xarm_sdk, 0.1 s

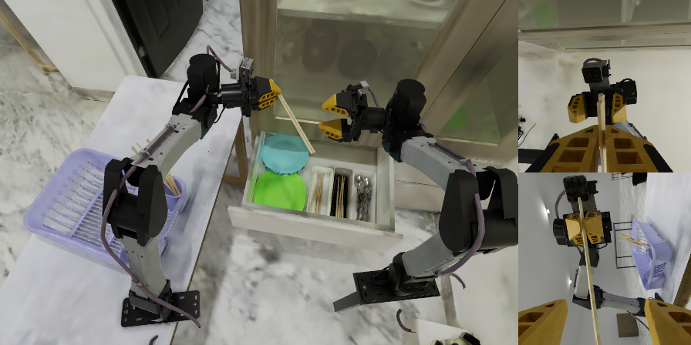R 368 -148 269, 19 98 -1, -8 0 -100, 62. L 434 -33 296, 5 -100 -8, -2 -8 100, 3. Camera -87 43 860, 47 -2 -88, -9 -100 -2
right.set_servo_cartesian([368.3, -147.7, 268.6, -90.8, 4.2, -11.2])
right.set_gripper_position(557)
left.set_servo_cartesian([434.4, -32.9, 295.5, 94.4, -1.6, 3.0])
left.set_gripper_position(27)

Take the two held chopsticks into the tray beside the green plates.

right.set_servo_cartesian([363.8, -146.9, 285.1, -90.3, 1.0, -11.1])
right.set_gripper_position(559)
left.set_servo_cartesian([431.2, -46.8, 283.2, 92.7, 1.2, -2.6])
left.set_gripper_position(0)
